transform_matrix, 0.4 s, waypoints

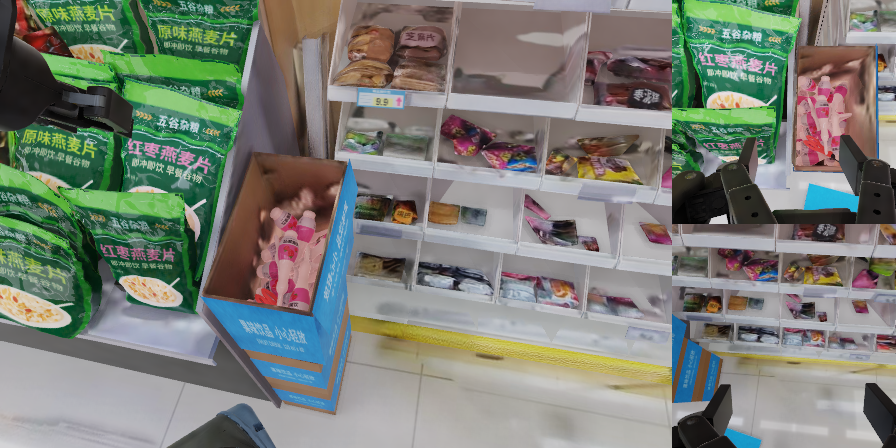R 369 -332 576, 49 2 -87, 2 -100 -1, 88. L 385 323 555, 49 1 -87, -2 -100 -2, 58. Camera 69 3 900, 52 12 -84, 13 -99 -6
right matrix: 0.872 0.024 0.489 0.369 0.015 -1.000 0.024 -0.332 0.490 -0.014 -0.872 0.576; gripper: 0.088
left matrix: 0.873 -0.019 0.488 0.385 -0.028 -1.000 0.011 0.323 0.487 -0.023 -0.873 0.555; gripper: 0.058

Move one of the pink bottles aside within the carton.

left matrix: 0.950 0.027 0.312 0.429 0.023 -1.000 0.015 0.264 0.312 -0.007 -0.950 0.407
